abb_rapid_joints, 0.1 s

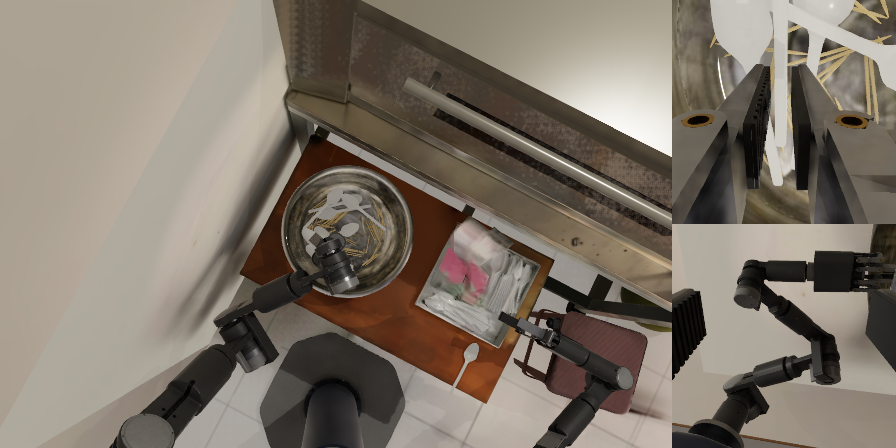R joints -60 87 127 -39 75 120 -19, 544 -174 219, -1 98 21, -1 21 -98, 72. L joints -117 -95 123 -97 -12 122 -114, 492 266 53, 0 0 -100, 97 -24 0, 10. Camera 453 240 1517, 8 3 -100, 46 -89 1
T_ROB_R: MoveAbsJ [-59.7,87.0,126.6,-39.4,74.5,119.8,-19.1], vmax, fine, tool0;
T_ROB_R: g_MoveTo 72.5;
T_ROB_L: MoveAbsJ [-117.0,-95.2,122.7,-96.9,-11.9,121.9,-114.4], vmax, fine, tool0;
T_ROB_L: g_MoveTo 10.2;

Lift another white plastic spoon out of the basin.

T_ROB_R: g_MoveTo 74.8;
T_ROB_L: MoveAbsJ [-116.9,-94.5,123.9,-96.7,-13.0,121.1,-115.8], vmax, fine, tool0;
T_ROB_L: g_MoveTo 10.6;
